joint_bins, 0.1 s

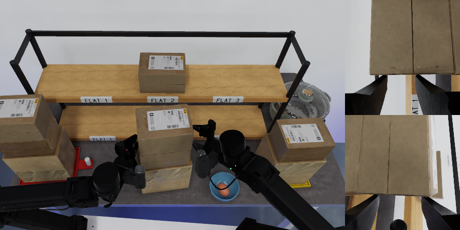R joints 48 52 67 -34 7 -77, 240 -97 349, 71 60 -37, 41 7 91, 59. L joints -81 50 49 0 -64 89, 207 91 357, 95 -31 -8, -8 -1 -100, 38. Camera -246 -16 1084, 61 -1 -79, 2 -100 2

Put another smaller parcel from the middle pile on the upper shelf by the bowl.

128 128 129 128 129 128 166 128 128 130 127 128 128 106
